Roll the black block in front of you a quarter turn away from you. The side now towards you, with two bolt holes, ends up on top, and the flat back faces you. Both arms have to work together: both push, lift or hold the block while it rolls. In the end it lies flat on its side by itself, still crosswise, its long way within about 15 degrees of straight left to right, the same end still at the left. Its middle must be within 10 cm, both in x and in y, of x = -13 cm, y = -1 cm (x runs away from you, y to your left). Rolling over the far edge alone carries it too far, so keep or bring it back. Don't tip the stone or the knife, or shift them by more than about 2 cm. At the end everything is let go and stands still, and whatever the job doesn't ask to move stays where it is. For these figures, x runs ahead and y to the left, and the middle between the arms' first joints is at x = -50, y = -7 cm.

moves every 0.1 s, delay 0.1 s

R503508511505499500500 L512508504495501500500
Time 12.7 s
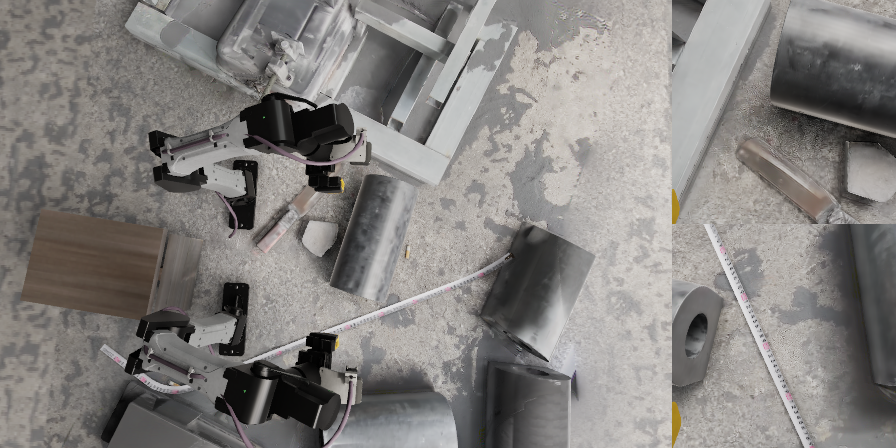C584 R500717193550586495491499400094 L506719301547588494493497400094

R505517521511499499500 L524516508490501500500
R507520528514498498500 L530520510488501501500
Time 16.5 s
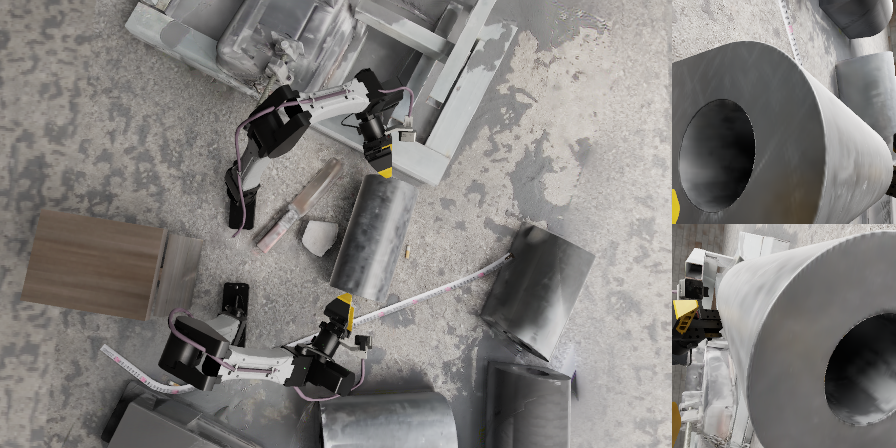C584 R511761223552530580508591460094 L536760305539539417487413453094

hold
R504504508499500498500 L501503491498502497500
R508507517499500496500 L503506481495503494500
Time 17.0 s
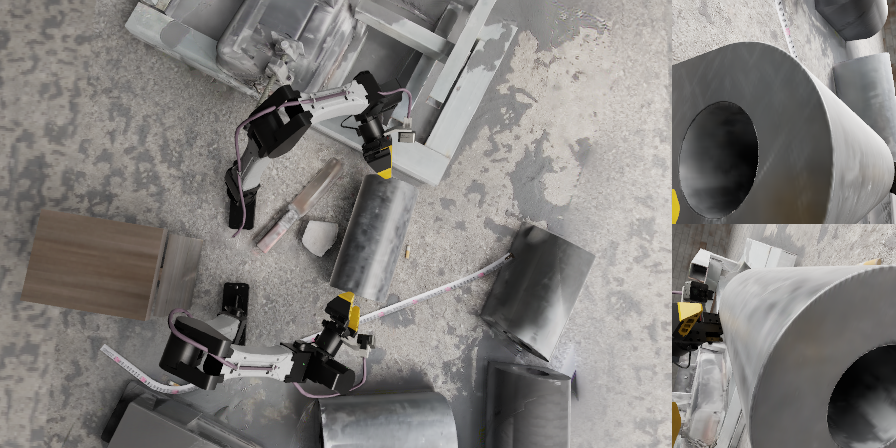C584 R514761227555526580521588458094 L537762303540535416482413455094

R506514524501503507500 L502500467493505496500
R507513521501504506500 L501498470493504496500
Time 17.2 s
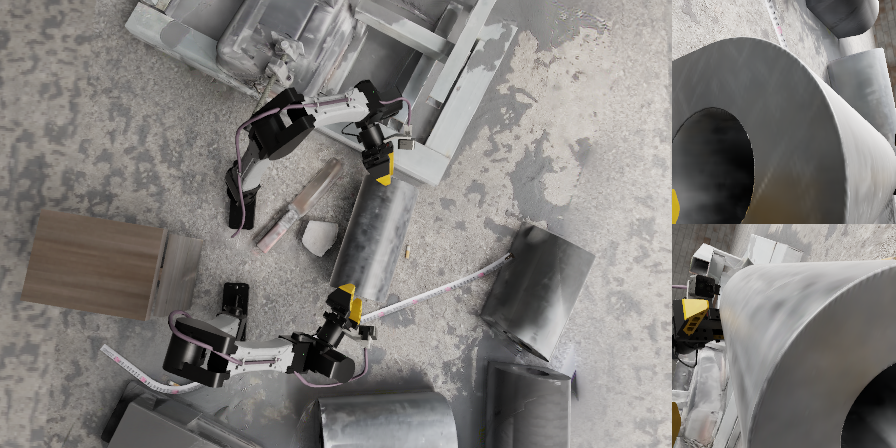C584 R515762231554525580522588458094 L537764299539531413477412458094

R507511519500504506500 L500496473494503498500
R507511517500504507500 L499493474496502500500
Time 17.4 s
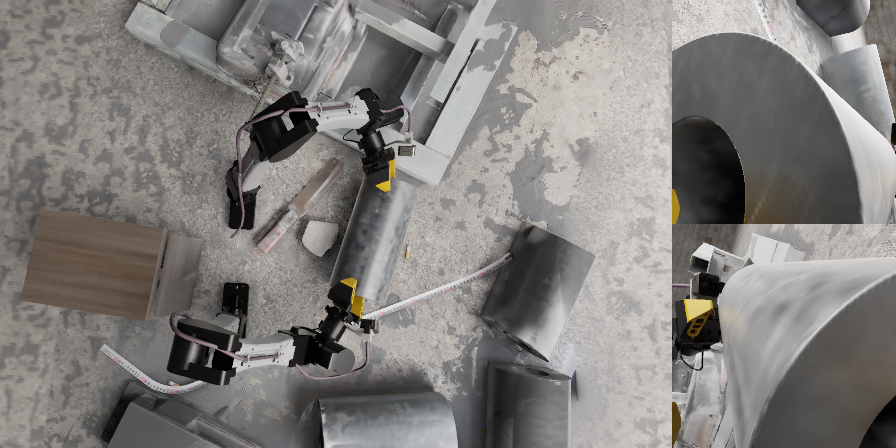C584 R516763234554525580522588458094 L538765296539528412474412460094

R506508511500504506492 L497492478496502502492
R504507505500504505492 L497490483497501503492
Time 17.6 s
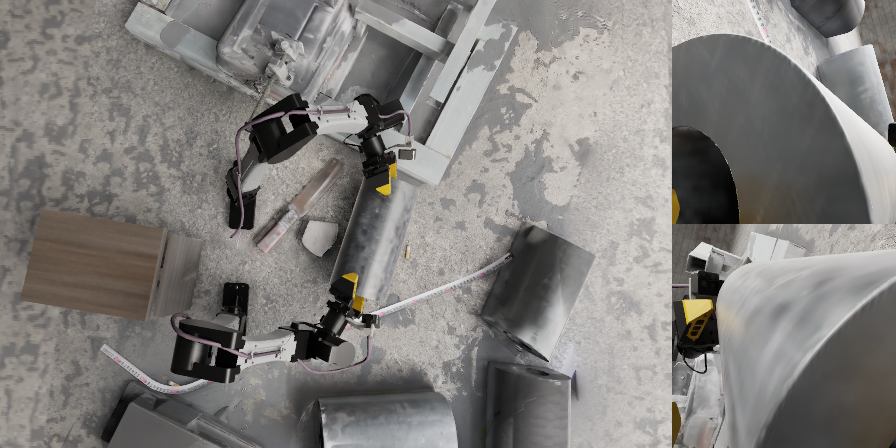C584 R517763236554525580520589458091 L538766293538527412474411462091

R502506502499503504485 L498490489498501501485
R501505502499502504485 L498490491499501501485
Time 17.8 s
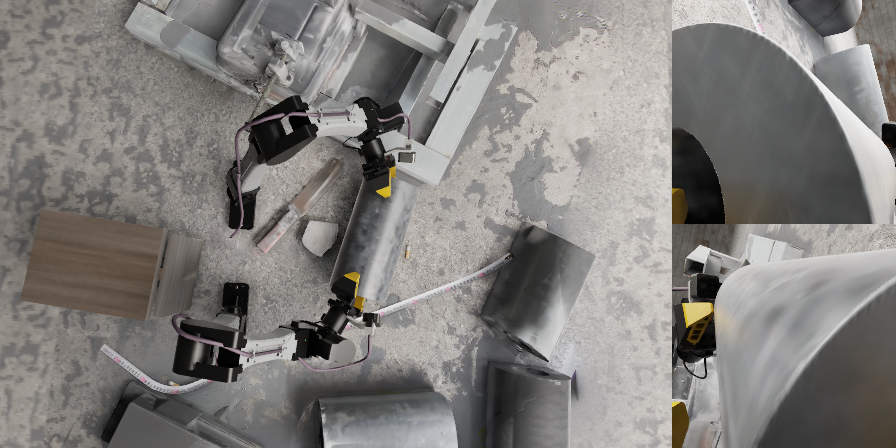C584 R517764236555526579518589458082 L538766293538526411475410463081

R501504503499502503485 L498489491500502500485
R501503503499501502485 L498491492501501501485
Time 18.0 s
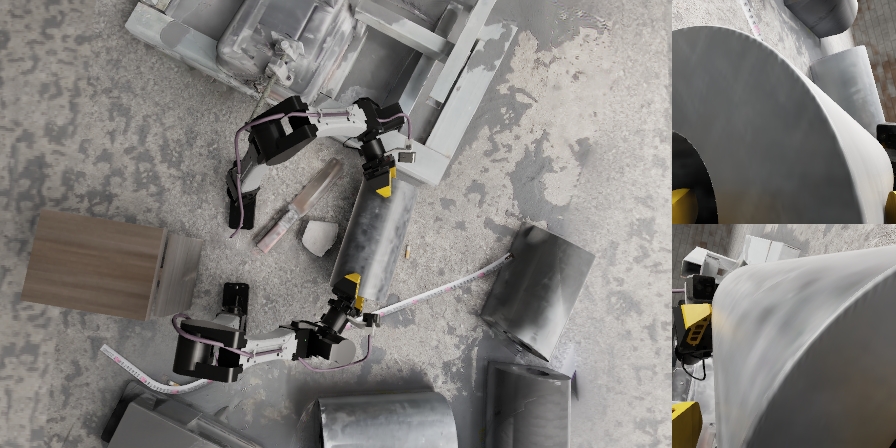C584 R517765236556527579516589458070 L538765292539524411473411464076

R501501503499501501485 L499492493501501502485
R500500503499500500485 L498494493500500504485
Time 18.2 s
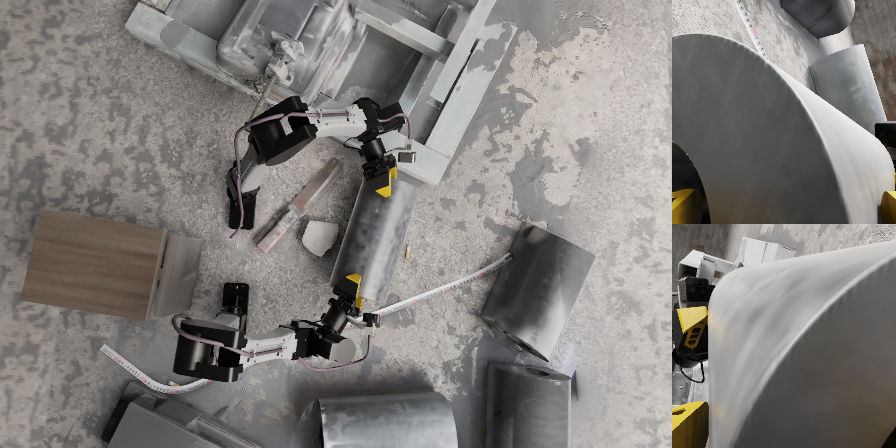C584 R517765236555527579514590459066 L538765292539524411470412463072

R501500502498500498485 L498495494500500505485
R501500502498499498485 L498495494500500506492
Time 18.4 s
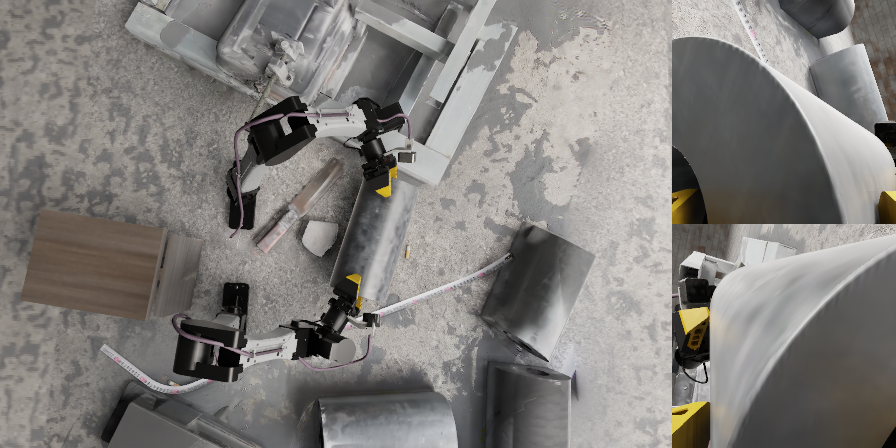C584 R517765236555527579513591460064 L538765292539524411469412463071

R501500502497499497492 L498495494500500506492
R501500502497499497492 L498495494500500506492
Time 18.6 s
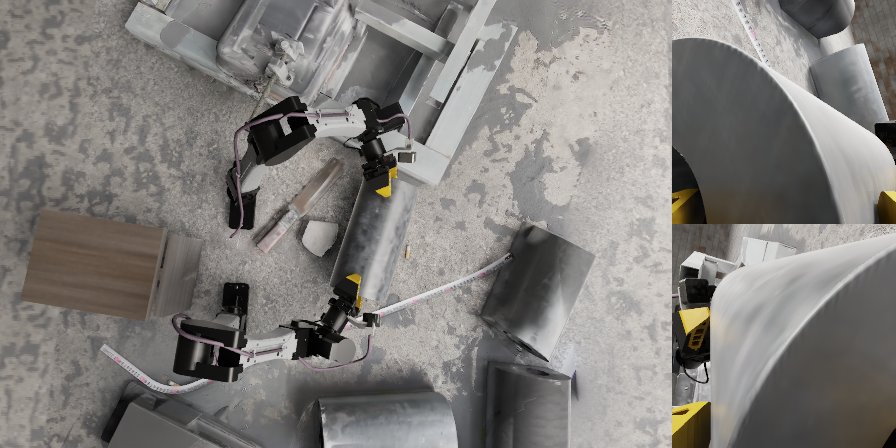C584 R517765236555527579513591460064 L538765292539524411469413463071

R506497499499502500492 L499494491498500509490
R510494496501505502490 L499493488497500512490
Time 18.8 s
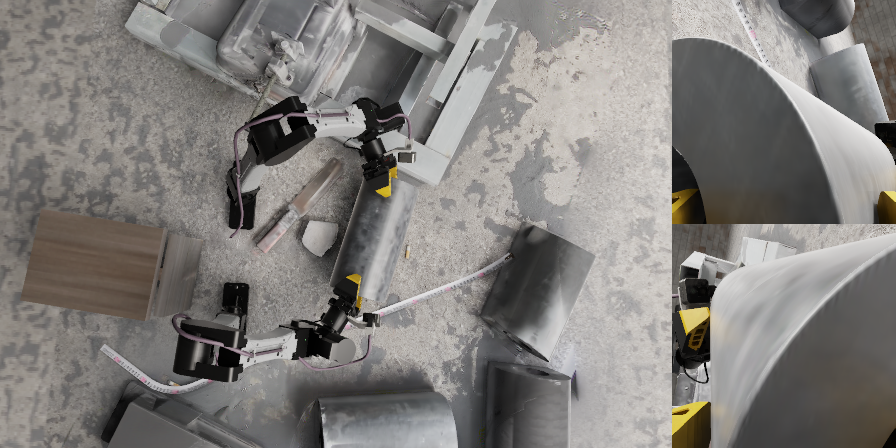C584 R517765236555527579513591460064 L538765292539524411469413463071

R517487494500506501490 L503485485496501511490
R524480491499507499490 L507477481495502510490
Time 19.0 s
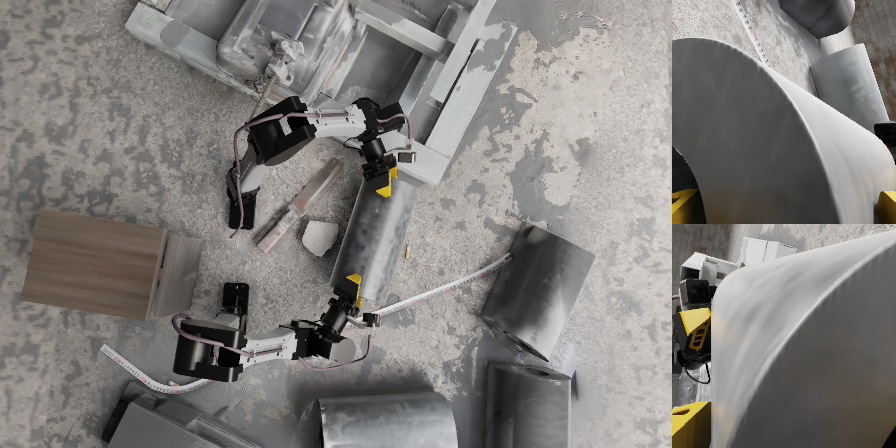C584 R517765236555527579510592462062 L538765292539524411469413463071

R529476490500505503485 L514474479497502516490
R532474490502503508492 L520472477498502521490
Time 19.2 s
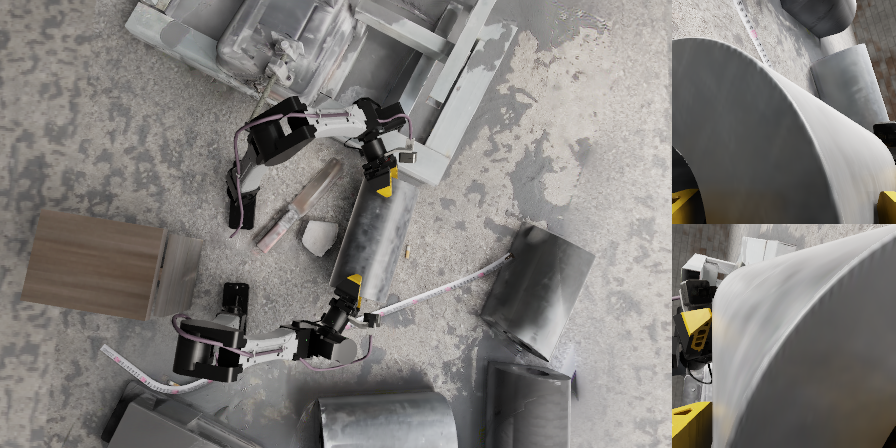C584 R518764236553529579506592462062 L539764292538527412472412461071

R534473491503502511492 L524472475498501525490
R534474493504501511492 L525473475497500526490
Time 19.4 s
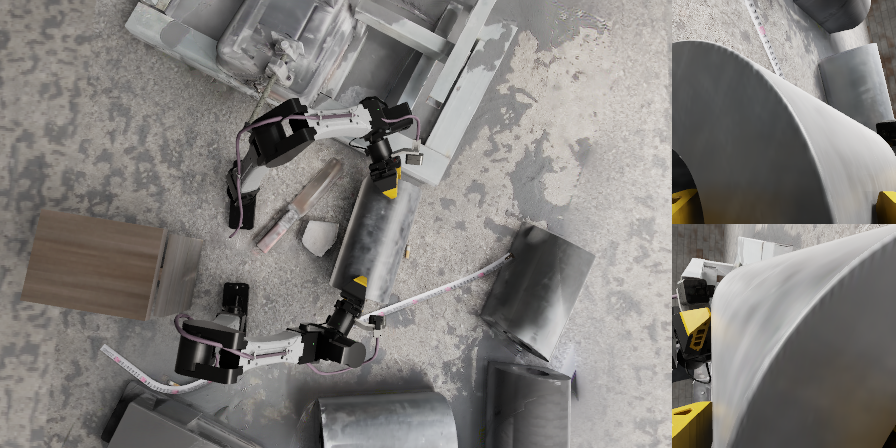C584 R521762235550532581497594465062 L542762291535535413480412457070

R535475492504501511490 L527475474497500525490
R537477492503500510490 L529476474497500525490
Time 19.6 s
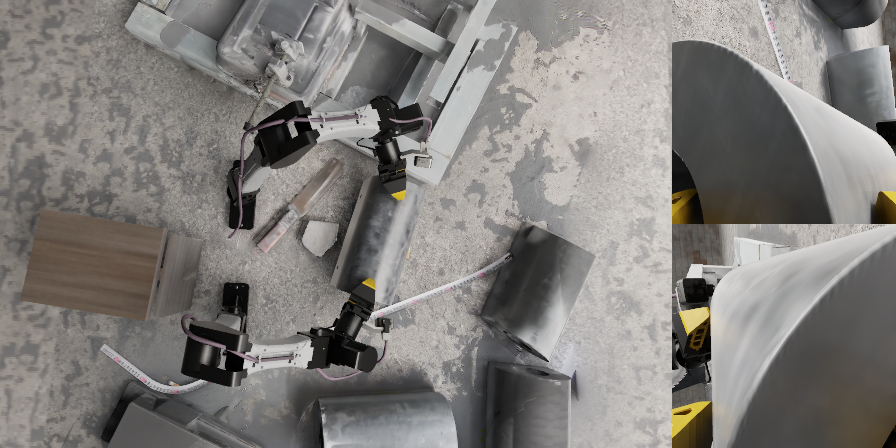C584 R525761233546534582487594469062 L546760289530541414490412454070

R538480491503500510490 L531478474498499524490
R539482491502500509490 L532479474498499523490
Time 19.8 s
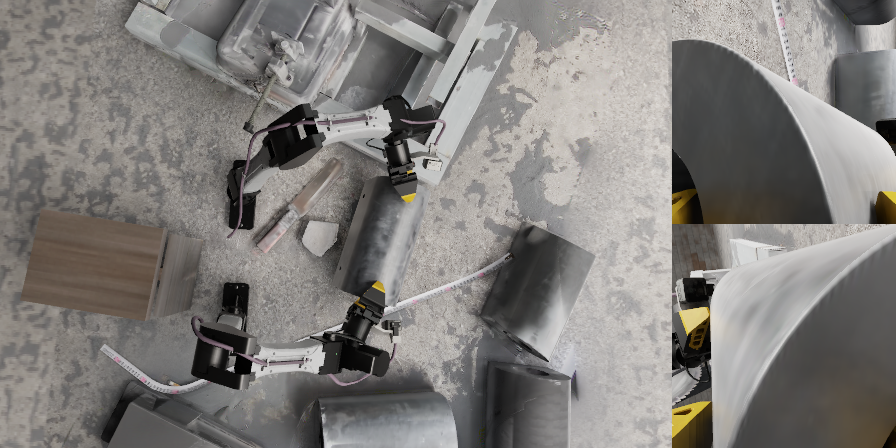C584 R529759232542536583476593472062 L550759288524548416500413451070

R540486490501500507490 L532484476498498522490
R540489489500500506490 L532488479499497520490
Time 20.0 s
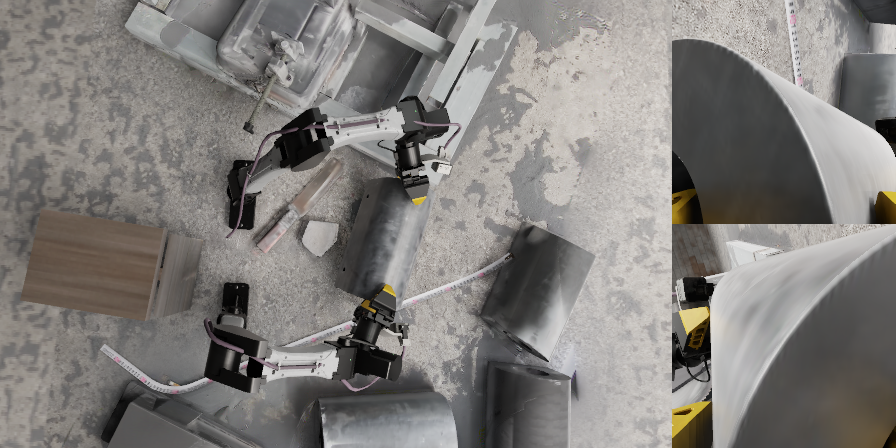C584 R533759231538537585465591476062 L555759286518553417510415448069

R538492488498500504490 L529495483501493517490
R537495487497501502490 L526501487503489514490
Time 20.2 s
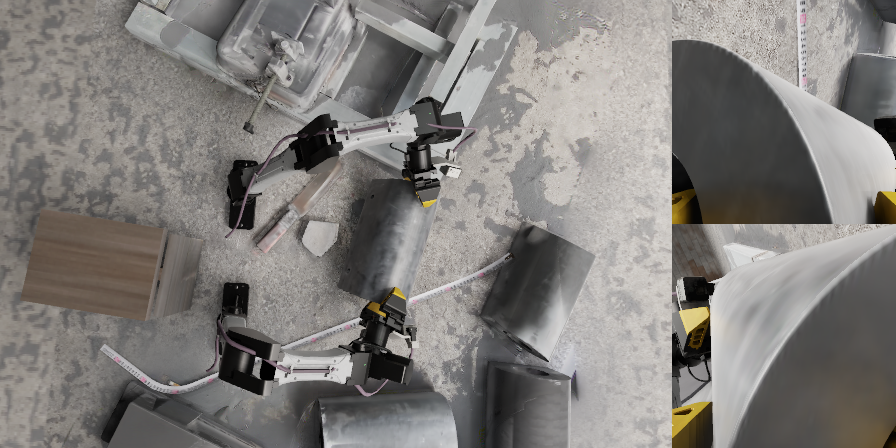C584 R537759229534538586456587479062 L559759285514557419518418445068

R529495490495500497490 L517500489501490510485
R523495492494500492490 L510500490498493508485
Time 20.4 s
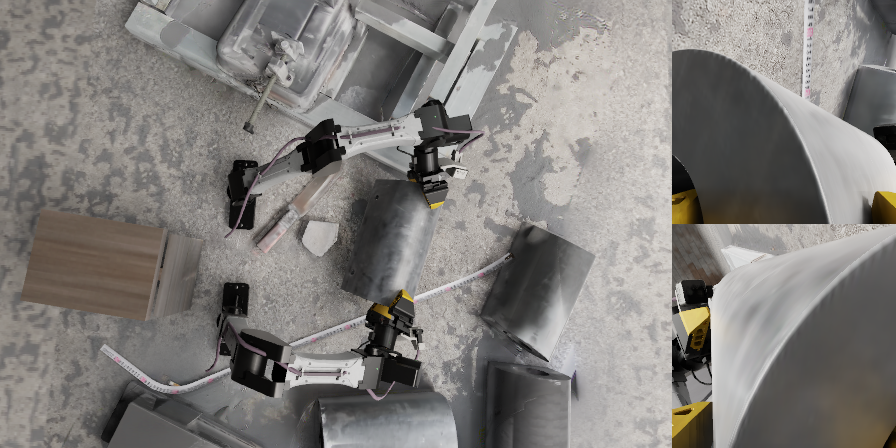C584 R540759228532538587450585481062 L562759285516560422522421443066

R519495493493500489490 L502497491494500502530
R517494493493500489490 L498495492491505496530
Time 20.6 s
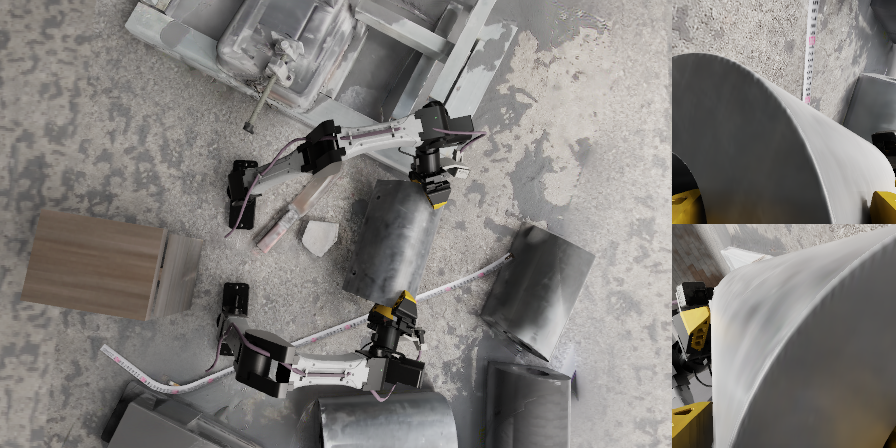C584 R540759228532538587450584482062 L562759284516560422525421444075

R517494493493500489490 L495494493489507487519
R517494493493500489490 L495496498489507478500
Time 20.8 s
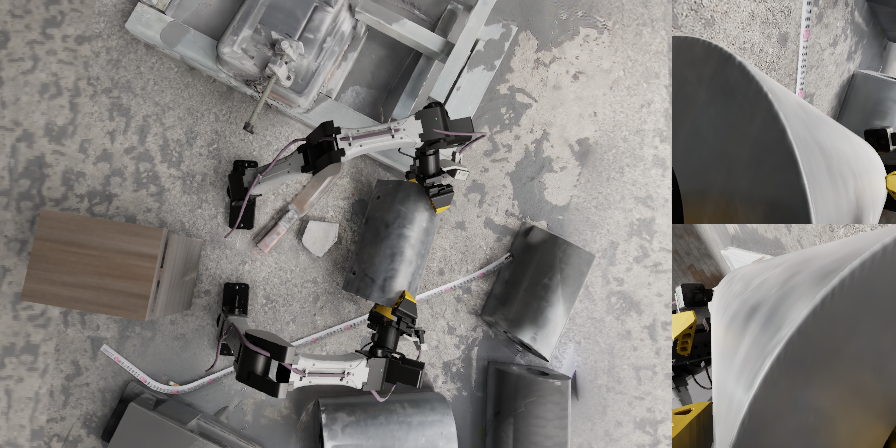C584 R540759228532538587450584482062 L561758283515558420524419446094

R517495493493500489490 L491495499488507475500
R517494494493500489490 L490490502489506473500
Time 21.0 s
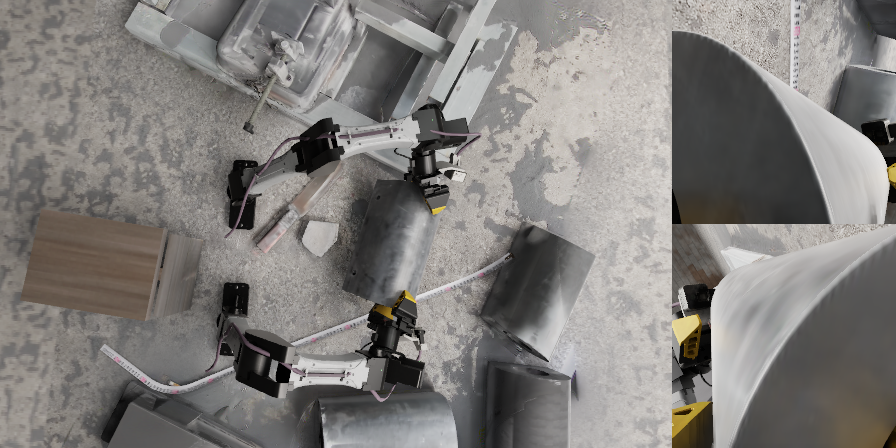C584 R540759228532538587450584482062 L559760282518552417515415450094

R517494493493500489490 L490486504490506471500
R517495493493500489490 L489488505489505472500
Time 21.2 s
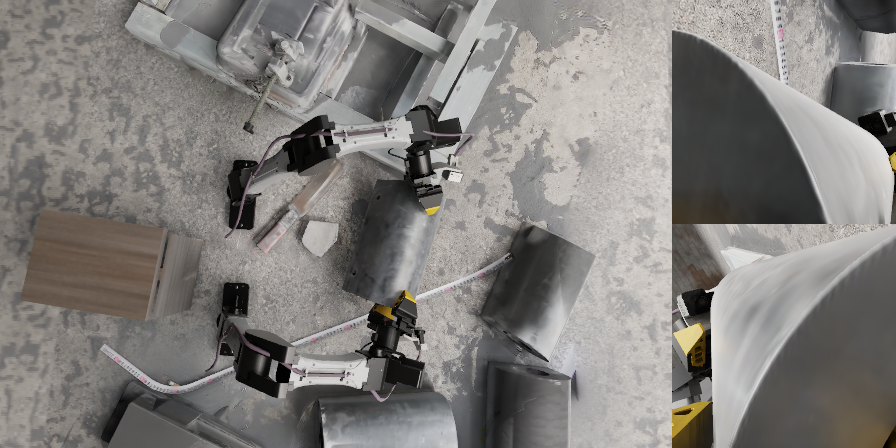C584 R540759228532538587450584482062 L558758282523546414501412453094

R518494493493500489490 L488492506490505473500
R517494493493500489490 L487494507490505474500
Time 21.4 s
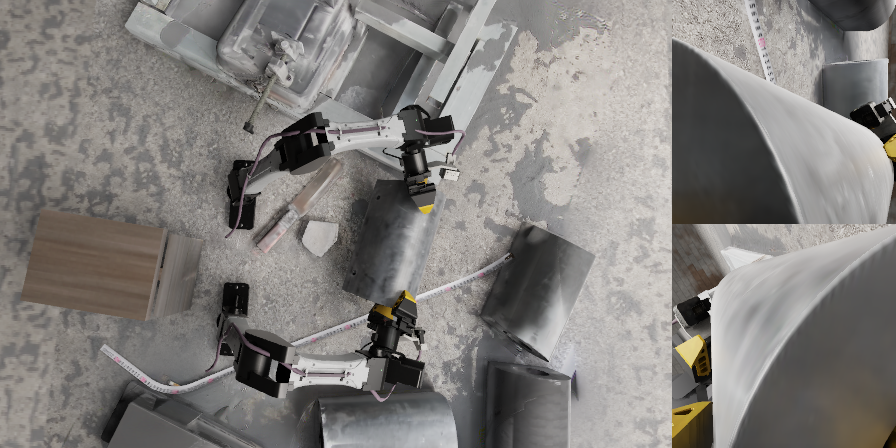C584 R540759228532538587450584482062 L557756282527539412488411457094

R517494493493500489490 L487497507490505474500
R517495494493500489490 L487499507490505474500
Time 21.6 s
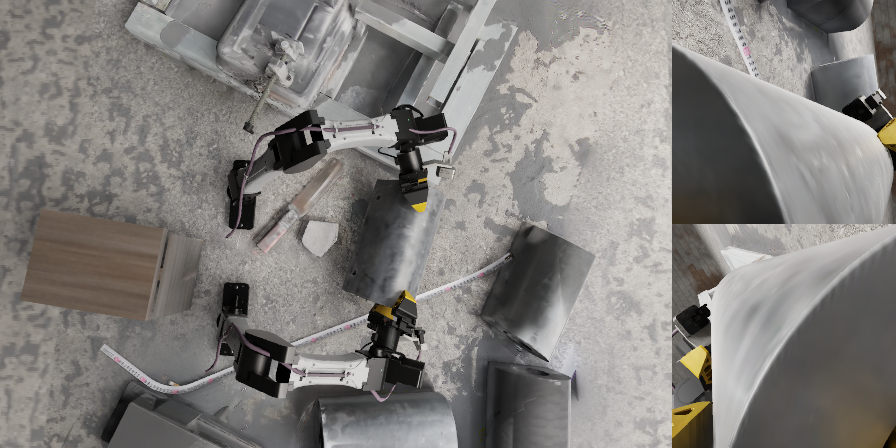C584 R540759228532538587450584481062 L555756283530532410476411461094

R518495493493500489490 L490500506492503482492
R517494493493500489490 L494499505495502488492
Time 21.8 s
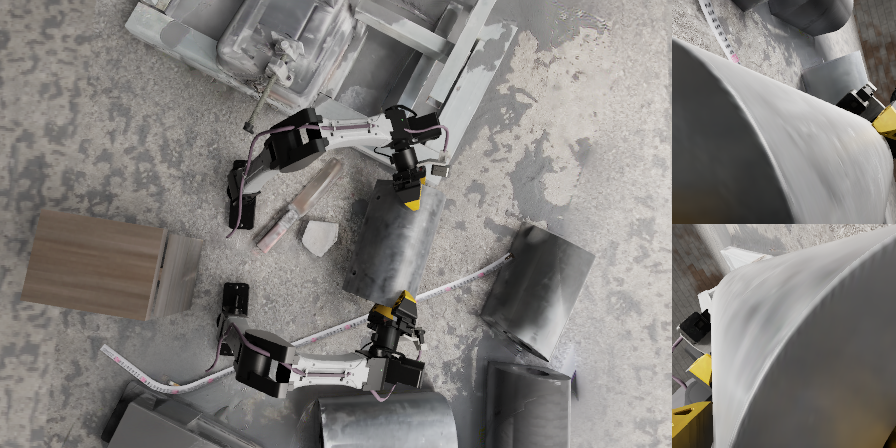C584 R540759228532538587450585481062 L553756283531526408467413464091

R517494493493500489490 L496497504496502493485
R518494493493500489490 L497496504497501494485
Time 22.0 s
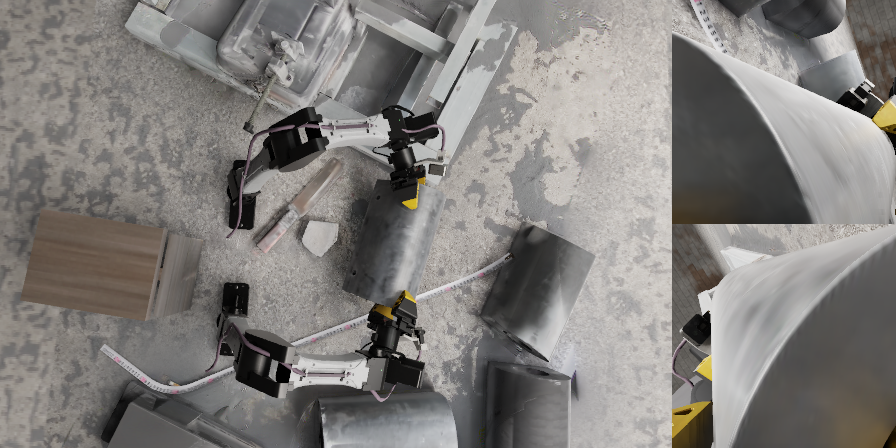C584 R540759228532538587450585481062 L553757284532526409464414463082

R518495493493500489490 L497494503495501495485
R518494493493500489490 L497495503495501498485
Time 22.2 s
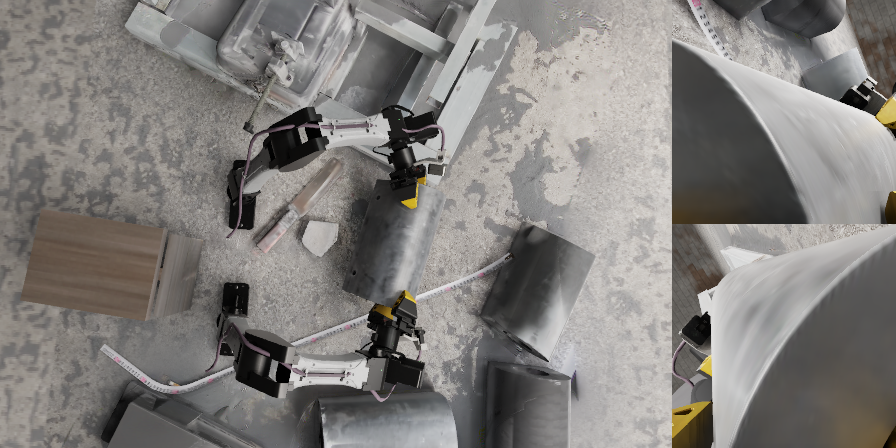C584 R540759228532538587450585481062 L553756284532524408460416464075

R518494493493500489490 L497497504496500500485
R518494493493500489490 L497497504496500499492
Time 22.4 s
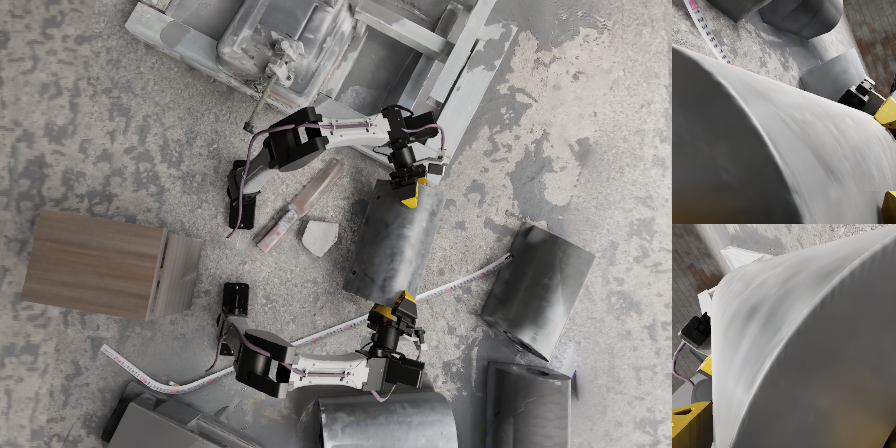C584 R540759228532538587450585481062 L553757284532524408460416464075

R518495493493500489490 L497496504496500499492
R524497493495500495490 L505496502497500506492
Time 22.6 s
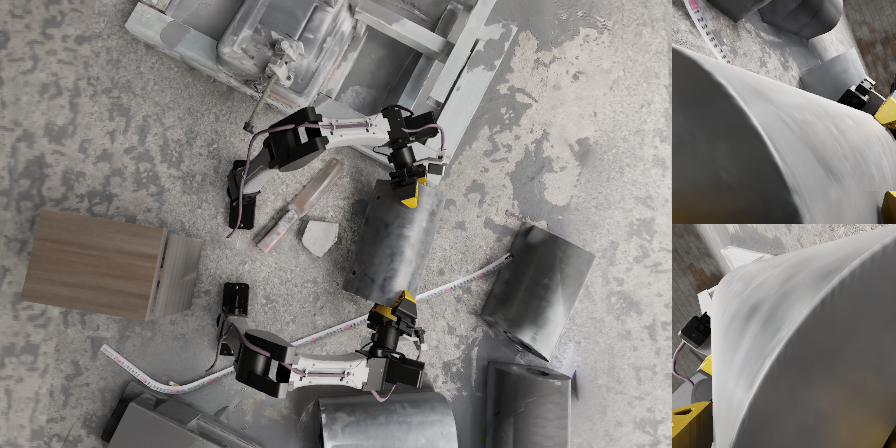C584 R540759228532538587450585481062 L553757284532524408460416464075

R529499493498499502490 L512496499498500511490
R534501493500499507490 L520496498500499516490
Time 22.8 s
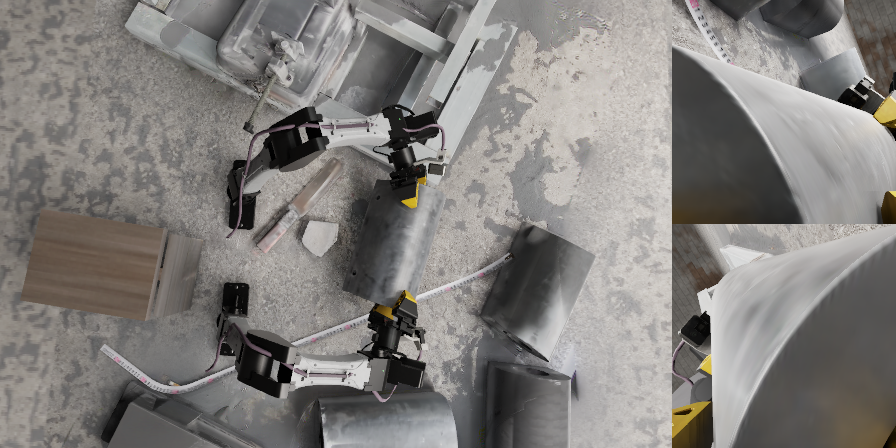C584 R542759228529538588447583482062 L554756283530527408464414463075

R535504494501499509490 L523498497501499518490
R534507495501499511490 L524499497501498518490
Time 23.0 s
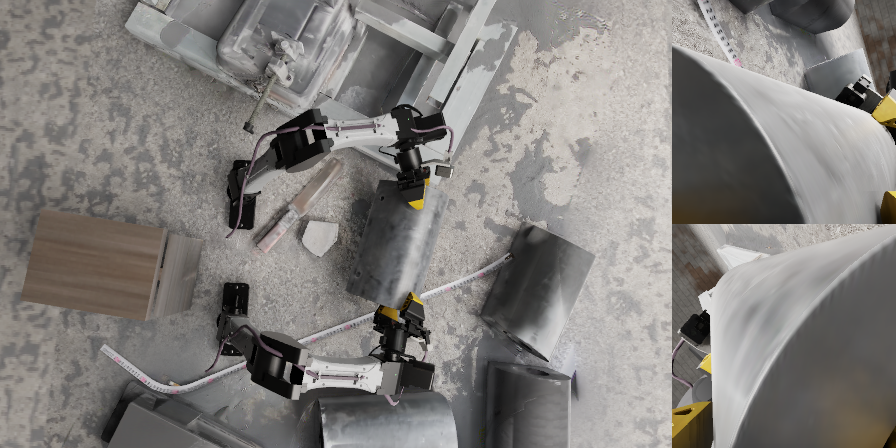C584 R545760227525538589439578484062 L558757282527532409473412461074

R533510497501499511490 L524501498502498519490
R523505499497501498526 L516500500500498513490
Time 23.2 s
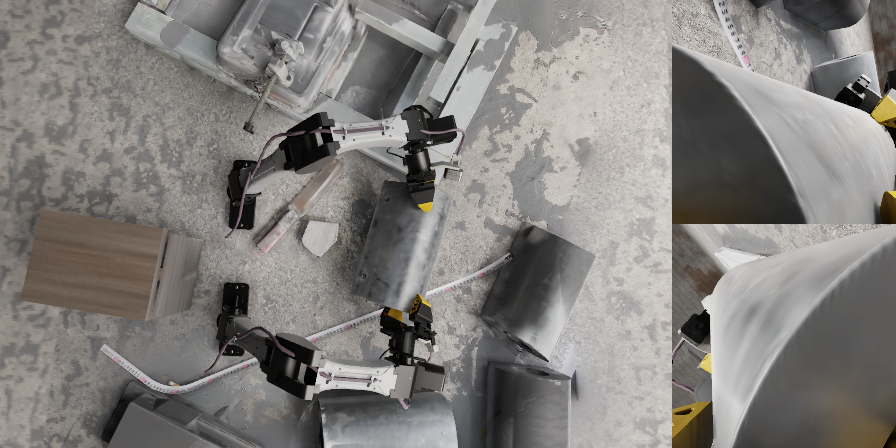C584 R549761225521537591431572487062 L562757281524537410482411458074

R513500502492502484526 L509498502499498507490
R503497504490503478516 L504497504498499503490
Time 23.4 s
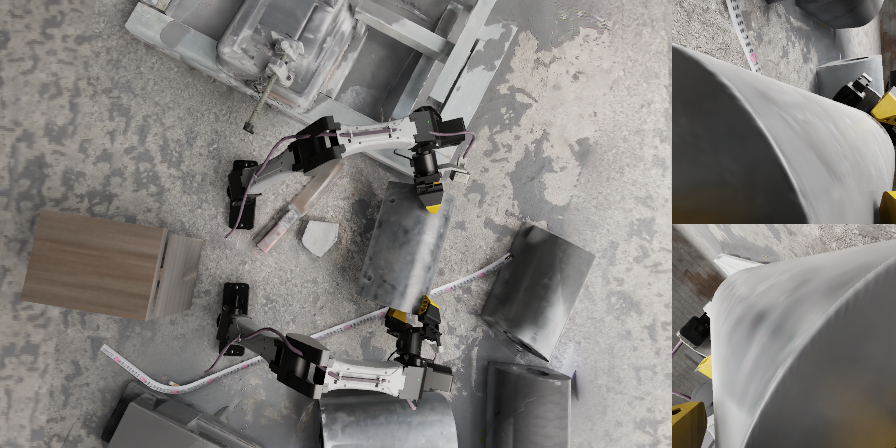C584 R553763226524539589438576483086 L564758281523539411487411457073

R494489501491505480500 L503497503
R492487501492506480500 L502497504
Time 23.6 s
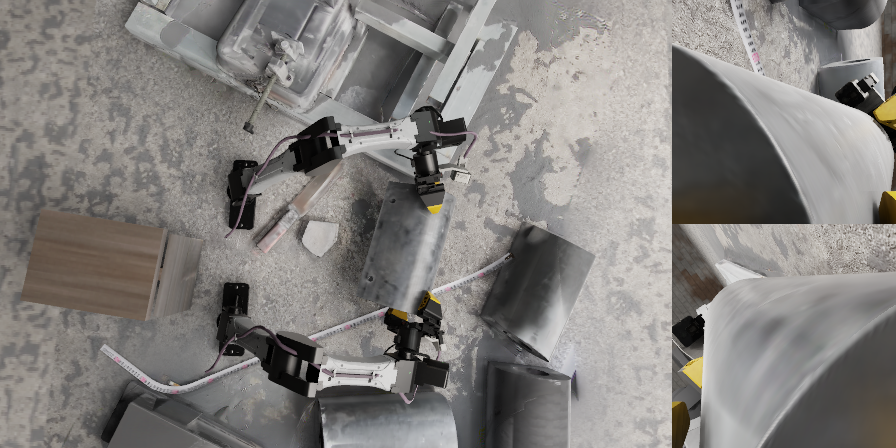C584 R552763227531541586448583479086 L564758281522540411489410457073

R492486500493506479500 L501496504
R495487499496504487500 L501496504
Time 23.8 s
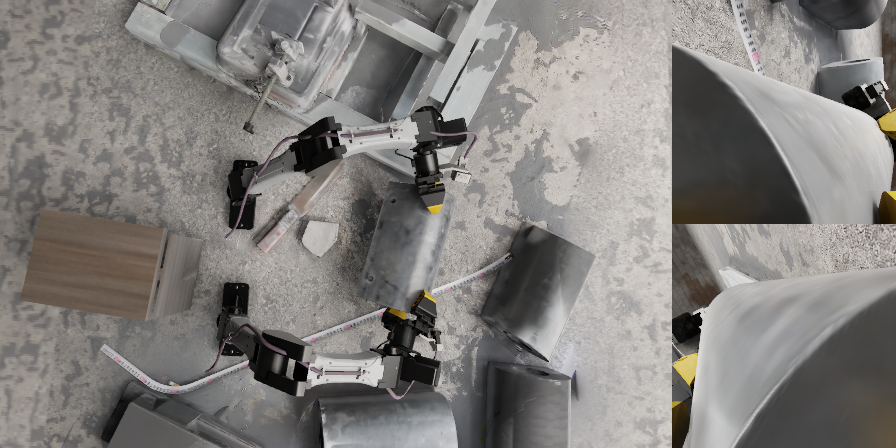C584 R551763227539541583458588476086 L564758281522540411489410457073

R495487499496504487500 L501496504
R493488499496504484500 L502496504
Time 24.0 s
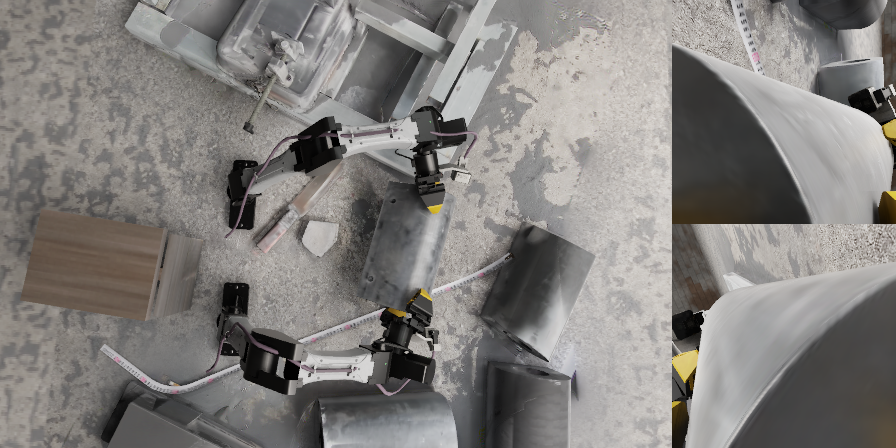C584 R550762228542540581464590474087 L564758281522540411489410457073

R494488497496504486500 L502496504
R493489497496504486500 L502496504
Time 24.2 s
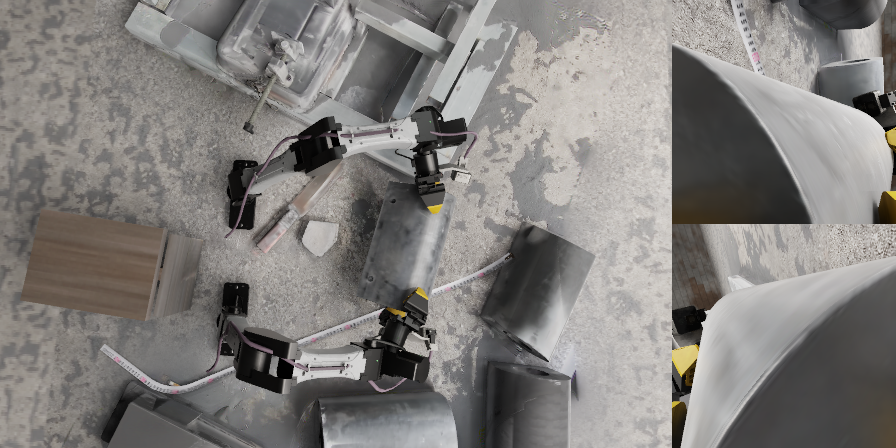C584 R549761228547538579473592472087 L564758281522540411489410457072

R492489497496505484500 L501496504
R492490497497505486500 L501496503
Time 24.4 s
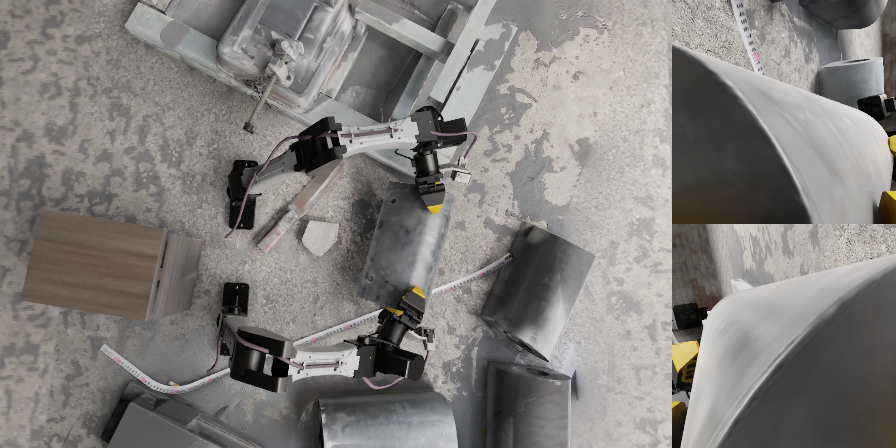C584 R548761229552535578482594469087 L564758281522540411489410457072

R495492496499504494492 L501496504
R497492495501503499492 L501496503
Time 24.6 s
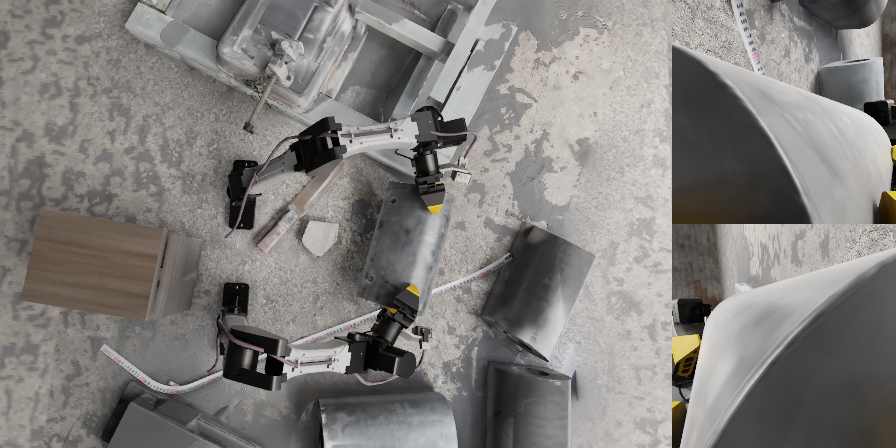C584 R548760229555534576488594467084 L564758281522540411489410457072

R498494494501502501485 L501496503
R498496494502502502485 L501496503
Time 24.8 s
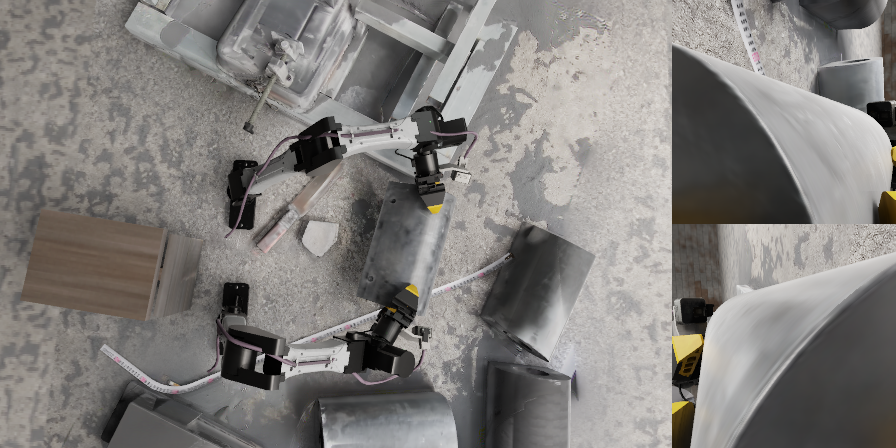C584 R548759229556533576489594467075 L564758281522540411489410457072

R498497493502503502485 L501497504
R498499494501502501485 L501496504
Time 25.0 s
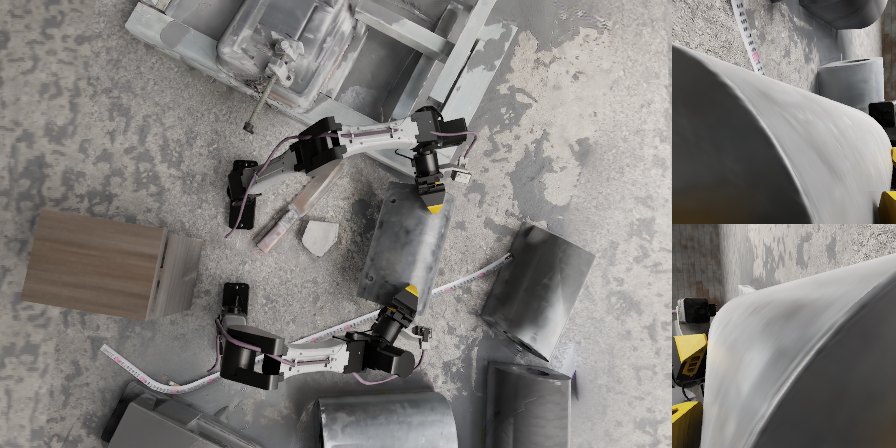C584 R548759229556533576488594468072 L564758281522540411489410457072

R497499496501502501492 L501496504
R497499496501501501492 L501496503
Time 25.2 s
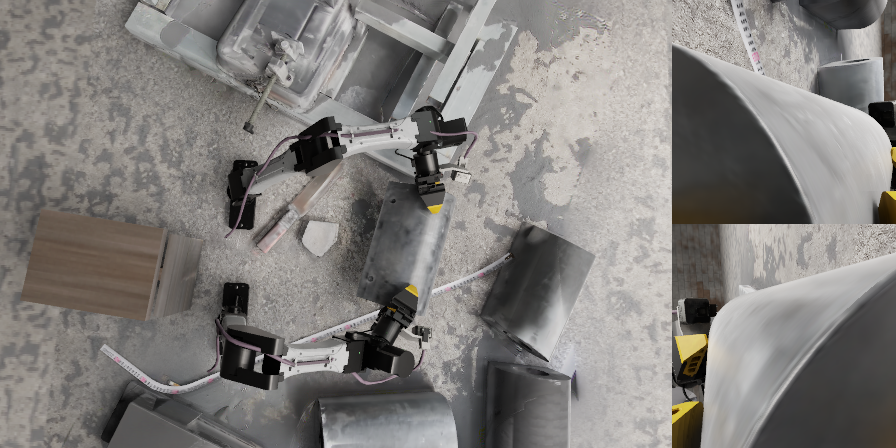C584 R548759230556533576489594468071 L564758281522539411489410457072

R498499496501501502492 L502496503
R498499496 L502497503
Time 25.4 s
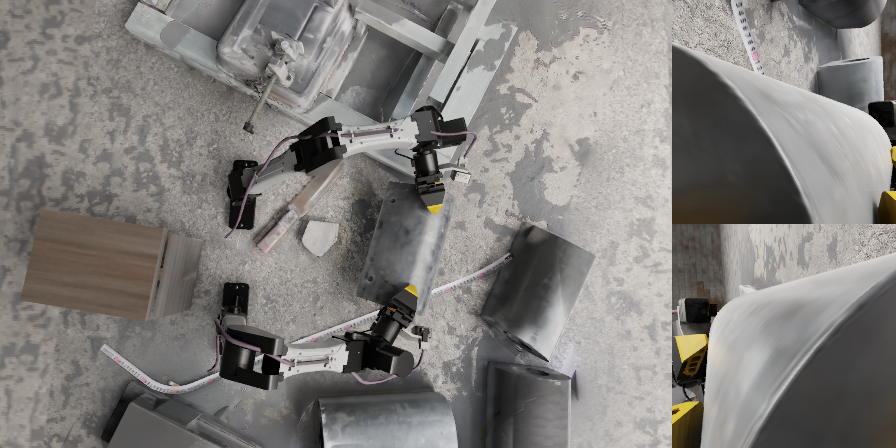C584 R548759230556533576489594468071 L564758281522539411489410457072

R499499496 L502497503
R499498496 L502497503
R499498496 L502497503
R499498497 L502497503
R499498496 L502497503
R499498496 L502497503
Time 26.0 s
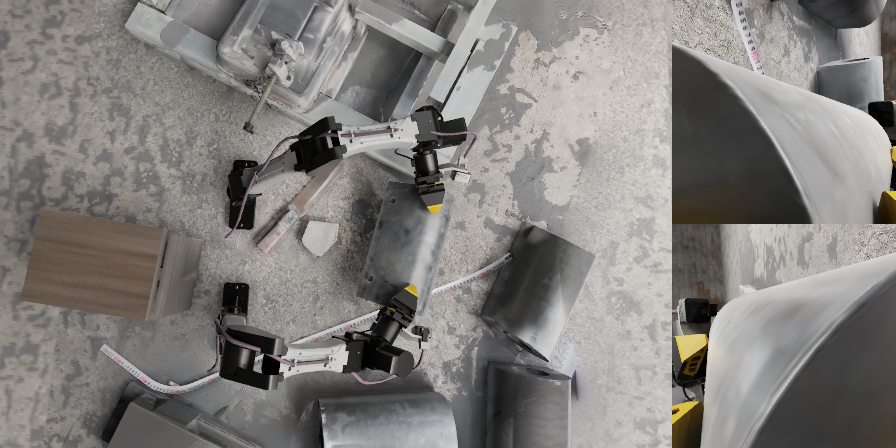C584 R548758230556533576489594468071 L564758281522539411489410458072

R499498496 L502497502
R499498497 L502497501
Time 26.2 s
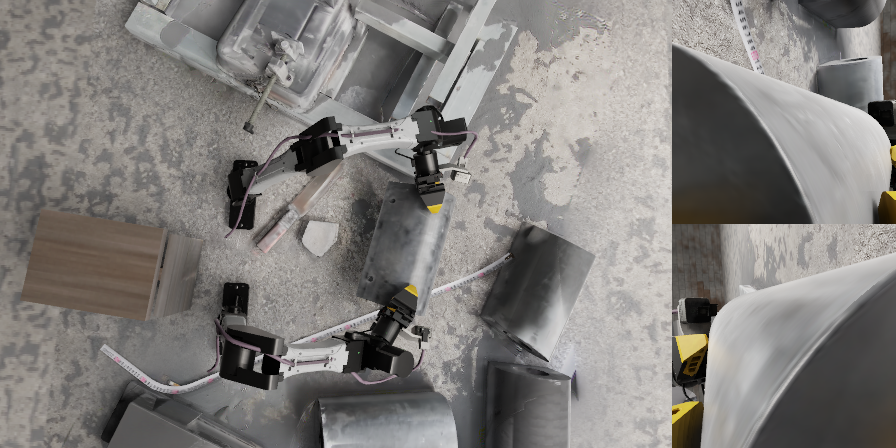C584 R548758230556533576489594468071 L564758281522539411489410458072

R499498496 L502497500
R499498496 L502497500
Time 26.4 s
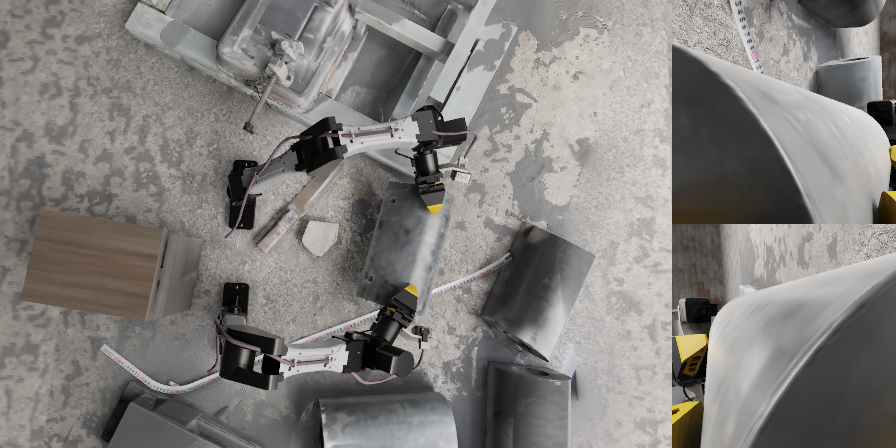C584 R548758230556533576489594468071 L564758281522539410489410458072

R499498496 L502497500
R499498496 L501497500
R499498496 L501497500
R499498496 L501497500
R499498496 L501497500
R499498496 L501497500
R499498497 L501497500
R499498497 L501498500
R509498489500504504490 L504495499499499503490
R519499482499507506490 L507492498500499508490
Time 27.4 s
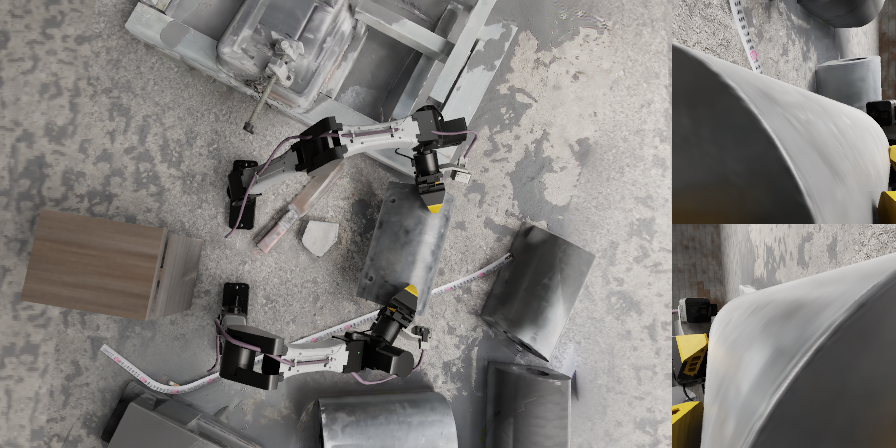C584 R548759229556533576488594468071 L564758281521539410489410459072

R529498475498510508490 L510488497500498510490
R536498469497512508490 L510484496501496510490
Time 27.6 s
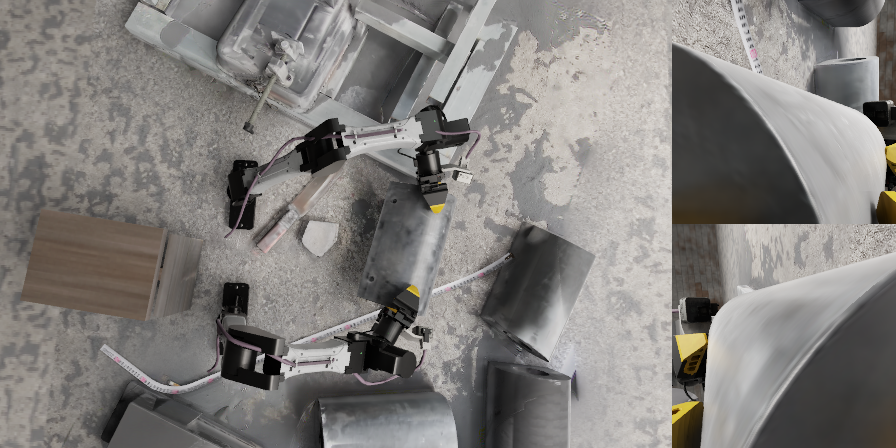C584 R549759229554535577483594469071 L566758280519539410495409459070

R541497462495514508490 L508479494500493509490
R546496456493516507490 L507474493498492510490
